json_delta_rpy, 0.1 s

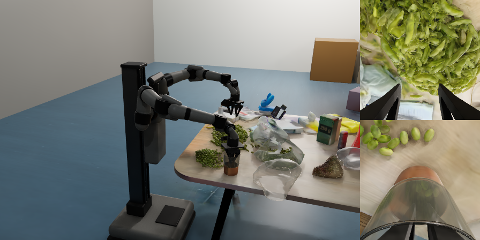R 550 -242 67, 0 0 -100, 84 54 0, 13. L 489 195 172, 0 -1 -100, -85 52 0, 44. Base. Camera 746 -1729 830, -29 89 -34, 95 30 0

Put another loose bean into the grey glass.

{"right": {"position": {"x": 0.3, "y": -1.0, "z": 1.5}, "grip": 0.15}, "left": {"grip": 0.50}}
